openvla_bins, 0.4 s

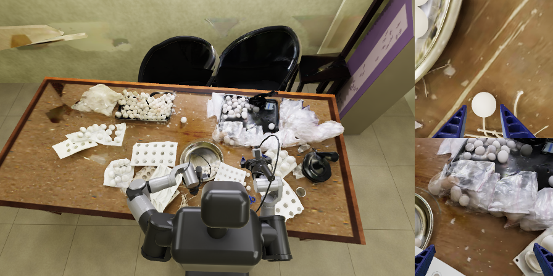R 257 102 1296, -10 -45 89, 99 -16 4, 103. L -97 327 1416, 3 47 88, 47 77 -43, 36. Camera 1426, -2 -48 -88

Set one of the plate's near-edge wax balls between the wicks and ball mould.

128 128 128 128 128 128 255 129 130 132 128 128 128 89
